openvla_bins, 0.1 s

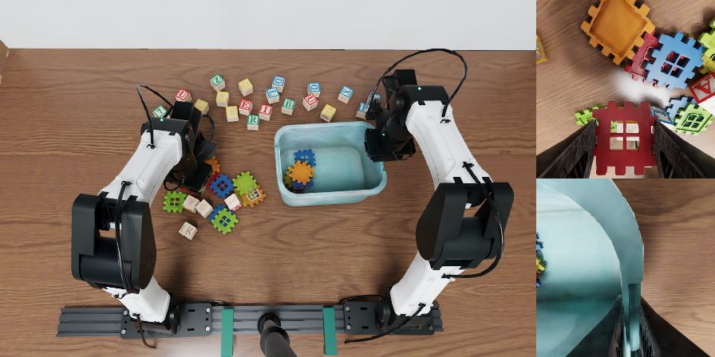R 265 -50 865, -3 36 93, 100 -6 5, 13. L -183 15 875, -1 40 92, 92 37 -15, 50. Camera 893, 2 -35 -94

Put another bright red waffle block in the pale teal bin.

128 128 128 128 128 128 15 147 122 117 132 130 116 96
